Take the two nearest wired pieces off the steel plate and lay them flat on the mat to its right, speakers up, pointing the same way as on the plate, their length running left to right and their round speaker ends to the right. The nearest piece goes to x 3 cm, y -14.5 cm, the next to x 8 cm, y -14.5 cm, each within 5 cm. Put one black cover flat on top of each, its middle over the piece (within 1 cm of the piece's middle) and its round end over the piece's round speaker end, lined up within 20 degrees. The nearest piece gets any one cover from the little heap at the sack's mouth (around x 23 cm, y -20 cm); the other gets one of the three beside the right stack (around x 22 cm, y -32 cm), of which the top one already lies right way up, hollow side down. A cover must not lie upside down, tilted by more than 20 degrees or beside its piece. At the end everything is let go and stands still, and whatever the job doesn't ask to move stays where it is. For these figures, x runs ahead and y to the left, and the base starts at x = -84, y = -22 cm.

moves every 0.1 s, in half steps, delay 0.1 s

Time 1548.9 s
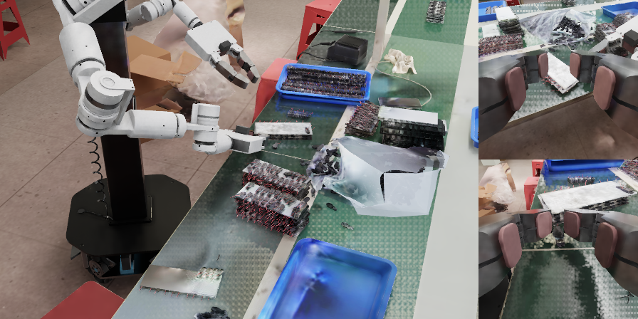C534 R513775695537544582591502458020e408685575 L508739730567546441432504426046e379726843 E500528

hold
hold
hold
hold
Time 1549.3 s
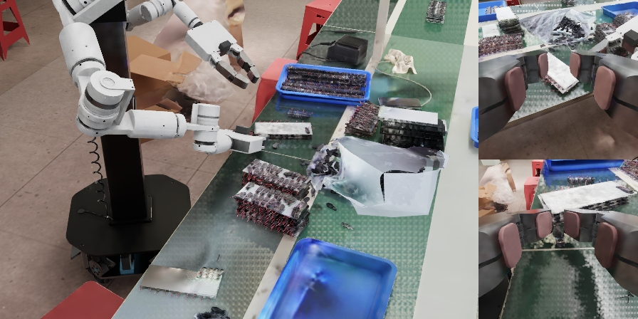C534 R513775695537544582591502458020e408685575 L508739730567546441432504426046e379726843 E500528

hold
hold
hold
hold
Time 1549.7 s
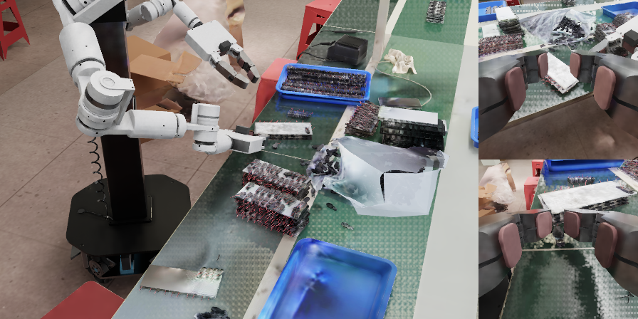C534 R513775695537544582591502458020e408685575 L508739730567546441432504426047e379726843 E500528

hold
hold
hold
hold
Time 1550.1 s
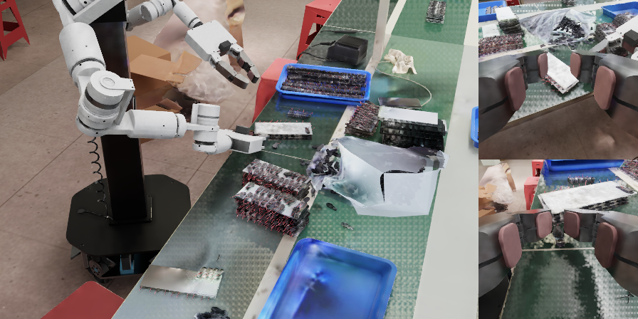C534 R513775695537544582591502458020e408685575 L508739730567546441432504426047e379726843 E500528

hold
hold
hold
hold
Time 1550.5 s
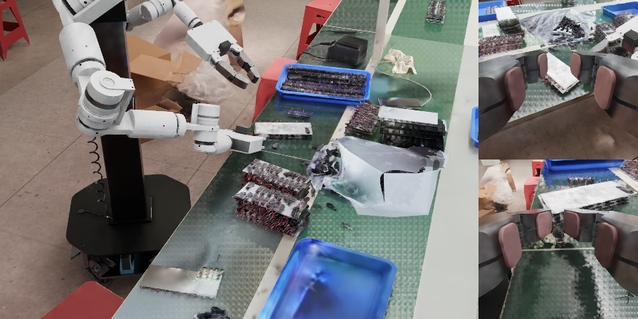C534 R513775695537544582591502458020e408685575 L508739730567546441432504426047e379726843 E500528

hold
hold
hold
hold
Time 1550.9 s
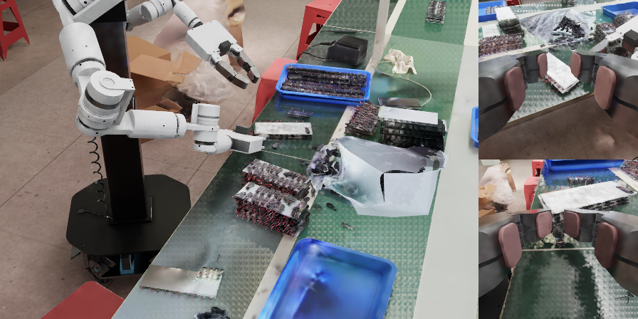C534 R513775695537544582591502458020e408685575 L508739730567546441432504426048e379726843 E500528

hold
hold
hold
hold
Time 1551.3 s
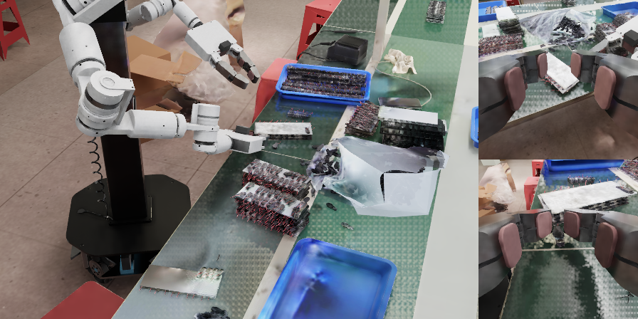C534 R513775695537544582591502458019e408685575 L508739730567546441432504426048e379726843 E500528

hold
hold
hold
hold
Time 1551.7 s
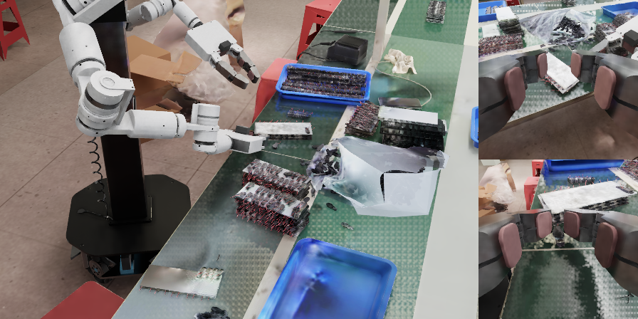C534 R513775695537544582591502458019e408685575 L508739730567546441432504426048e379726843 E500528

hold
hold
hold
hold
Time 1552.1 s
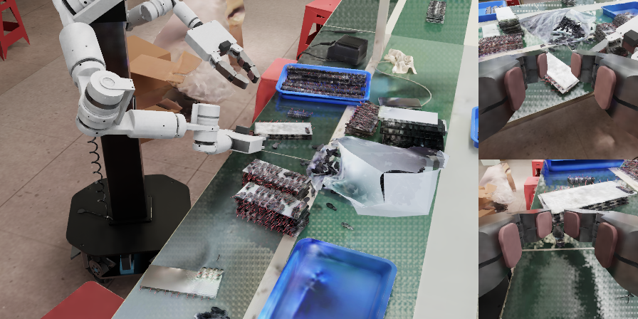C534 R513775695537544582591502458019e408685575 L508739730567546441432504426048e379726843 E500528

hold
hold
hold
hold
